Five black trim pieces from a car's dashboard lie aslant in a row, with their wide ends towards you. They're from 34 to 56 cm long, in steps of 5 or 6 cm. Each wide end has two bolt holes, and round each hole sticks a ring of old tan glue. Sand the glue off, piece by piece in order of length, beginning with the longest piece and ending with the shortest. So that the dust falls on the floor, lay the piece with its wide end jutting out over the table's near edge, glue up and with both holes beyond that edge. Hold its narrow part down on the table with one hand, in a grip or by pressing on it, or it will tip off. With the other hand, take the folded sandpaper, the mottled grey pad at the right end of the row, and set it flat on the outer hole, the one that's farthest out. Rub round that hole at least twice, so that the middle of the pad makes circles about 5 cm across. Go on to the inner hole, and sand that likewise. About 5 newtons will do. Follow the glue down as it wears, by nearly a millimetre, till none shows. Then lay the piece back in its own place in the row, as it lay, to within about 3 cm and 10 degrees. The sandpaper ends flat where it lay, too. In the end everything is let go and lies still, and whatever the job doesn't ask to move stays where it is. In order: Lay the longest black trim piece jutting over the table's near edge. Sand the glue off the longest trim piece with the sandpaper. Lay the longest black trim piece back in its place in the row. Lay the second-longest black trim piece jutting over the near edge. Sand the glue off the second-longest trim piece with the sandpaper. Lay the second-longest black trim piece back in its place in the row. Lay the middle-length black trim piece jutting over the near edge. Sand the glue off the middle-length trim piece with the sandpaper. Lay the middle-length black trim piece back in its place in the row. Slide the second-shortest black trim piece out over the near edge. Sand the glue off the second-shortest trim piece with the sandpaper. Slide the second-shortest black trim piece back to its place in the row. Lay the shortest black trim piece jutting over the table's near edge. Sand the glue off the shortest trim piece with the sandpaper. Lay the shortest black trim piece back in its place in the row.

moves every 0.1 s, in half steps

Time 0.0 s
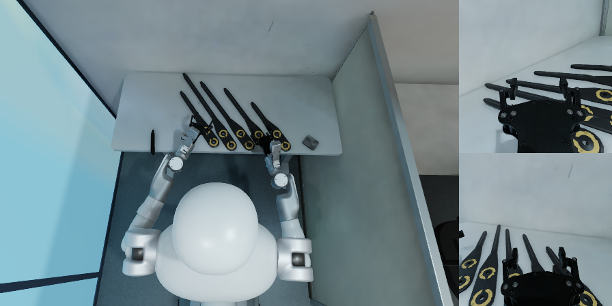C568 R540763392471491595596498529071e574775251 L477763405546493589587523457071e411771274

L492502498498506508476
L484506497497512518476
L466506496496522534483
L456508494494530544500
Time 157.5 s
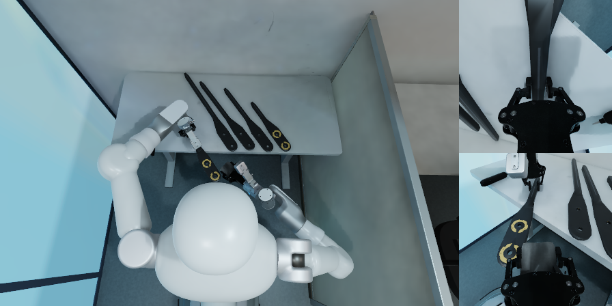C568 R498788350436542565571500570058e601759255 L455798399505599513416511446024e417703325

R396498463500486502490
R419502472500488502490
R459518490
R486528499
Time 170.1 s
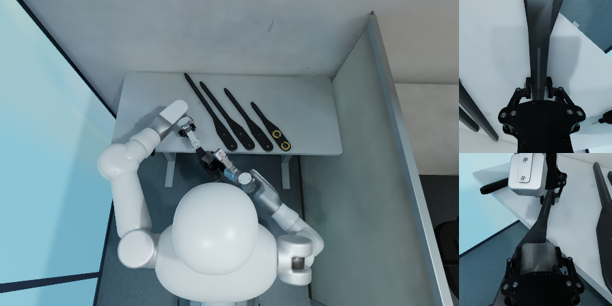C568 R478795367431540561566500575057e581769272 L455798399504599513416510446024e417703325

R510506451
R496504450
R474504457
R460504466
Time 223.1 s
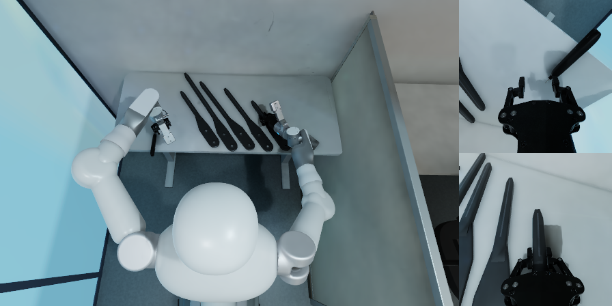C568 R548795428455550574586500551024e587744302 L425779395496600507415500447046e404692318

R500520498
R500514498500502498519
R498508498500502500519
R500504500498500500515
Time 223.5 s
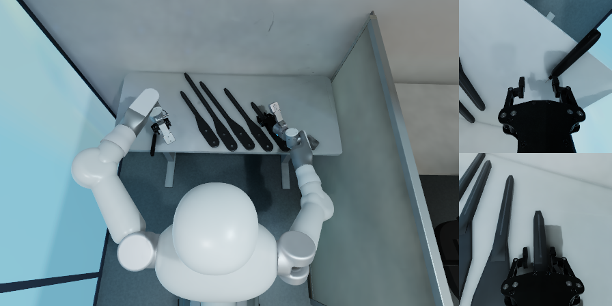C568 R548797428456550575586500551040e587745302 L425779395496600507415500447046e404692318

R504504500
hold
R502504498
R502504498
R502504500
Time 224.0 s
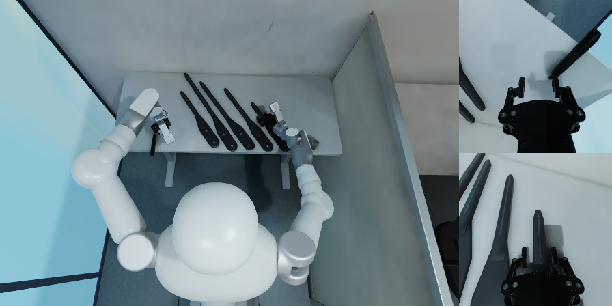C568 R548797428456550574586500551042e587744302 L425779395496600507415500447046e404692318

hold
hold
R500478500
R500456500
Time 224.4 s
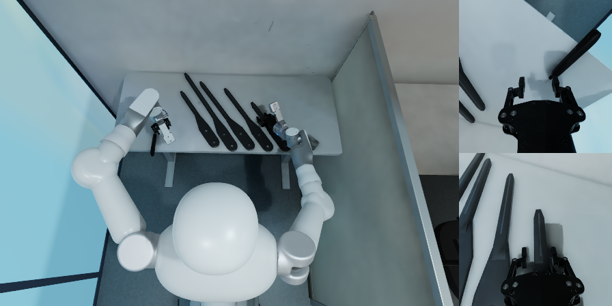C568 R548797428456551574586501551042e587744302 L425779395496600507415500447046e404692318

R509442488502504500529
R517444471504504500529
R531464428502506500519
R543476400500512500500
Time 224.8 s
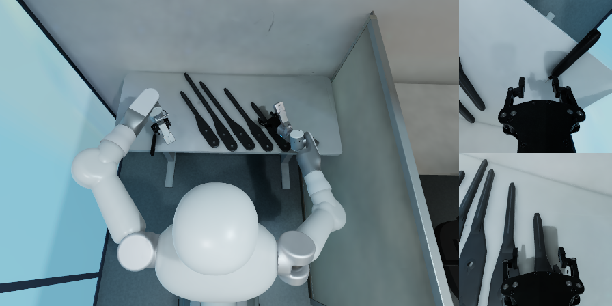C568 R553786418459550576588500547070e599743291 L425779395496600507415500447046e404692318

R552484377500512500500
R550480369500512500500
R554480365500514498500
R552480365500512498500
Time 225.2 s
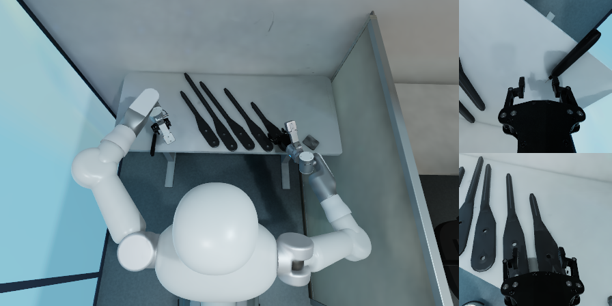C568 R564782393467550580593500537070e615738267 L425779395496600507415500447046e404692318

R552482369500512498500e559416385
R550484373500512498500e549380402
R535490402498508498500
R525498431496504498500
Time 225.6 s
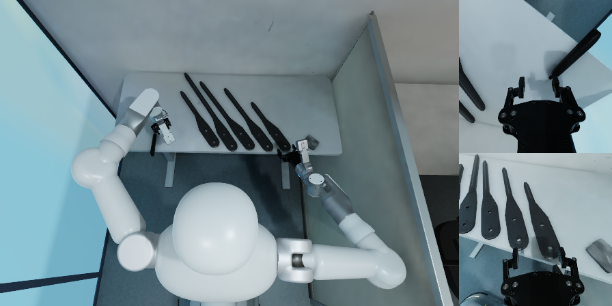C568 R573778371474550583595500530070e624718251 L425779395496600507415500447046e404692318

R510500467
R505502488
hold
hold
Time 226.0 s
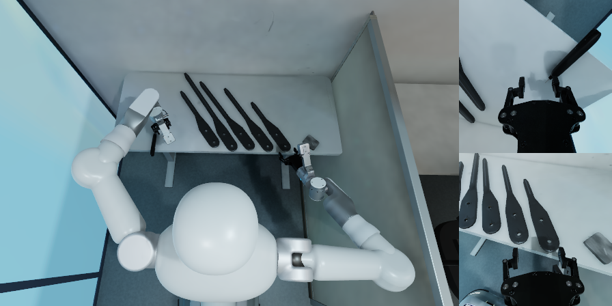C568 R574778368474551582595500530070e625711250 L425779395496600507415500447046e404692318

hold
hold
hold
hold
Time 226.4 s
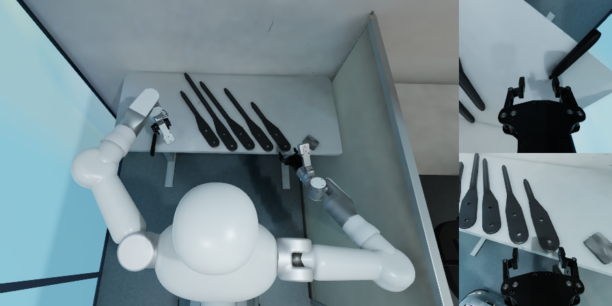C568 R574778368474550582595500530070e625711250 L425779395496600507415500447046e404692318

hold
hold
hold
hold
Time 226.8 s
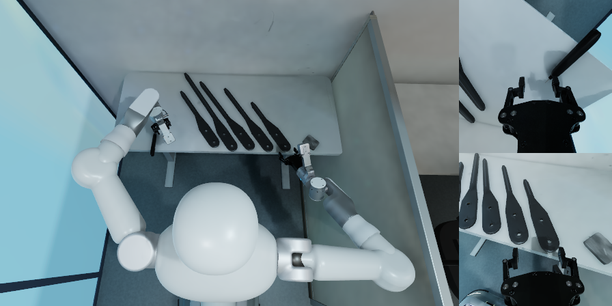C568 R574778369474550582595500530070e625711250 L425779395496600507415500447046e404692318

hold
hold
hold
hold
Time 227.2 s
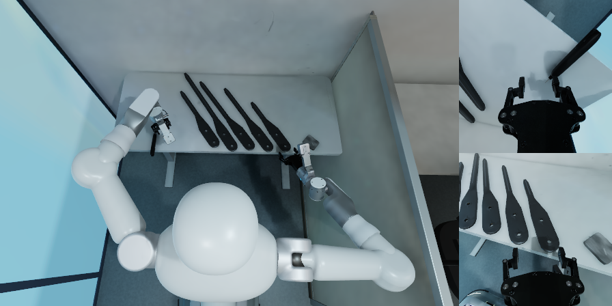C568 R574778369474550582595500530070e625711250 L425779395496600507415500447046e404692318

done
